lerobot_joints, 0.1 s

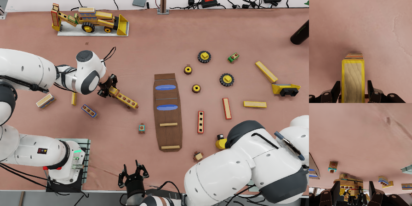R joints 89 45 27 -93 -77 103 -50, -52 166 119, 75 27 -60, -35 94 -2, 56. L joints -5 6 -25 -153 -9 158 -80, 351 302 58, -5 -8 -100, 85 -53 0, 53. Camera -49 27 1057, 31 3 -95, 0 -100 -3
{"right_j1.pos": 89.2, "right_j2.pos": 44.8, "right_j3.pos": 26.9, "right_j4.pos": -92.8, "right_j5.pos": -76.9, "right_j6.pos": 102.5, "right_j7.pos": -49.5, "right_grip.pos": 63, "left_j1.pos": -4.5, "left_j2.pos": 6.1, "left_j3.pos": -25.2, "left_j4.pos": -153.1, "left_j5.pos": -9.0, "left_j6.pos": 157.9, "left_j7.pos": -79.6, "left_grip.pos": 60}

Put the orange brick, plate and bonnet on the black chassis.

{"right_j1.pos": 89.2, "right_j2.pos": 44.8, "right_j3.pos": 26.9, "right_j4.pos": -92.8, "right_j5.pos": -76.9, "right_j6.pos": 102.5, "right_j7.pos": -49.5, "right_grip.pos": 62, "left_j1.pos": -4.5, "left_j2.pos": 6.8, "left_j3.pos": -25.0, "left_j4.pos": -152.7, "left_j5.pos": -8.6, "left_j6.pos": 158.0, "left_j7.pos": -79.8, "left_grip.pos": 60}
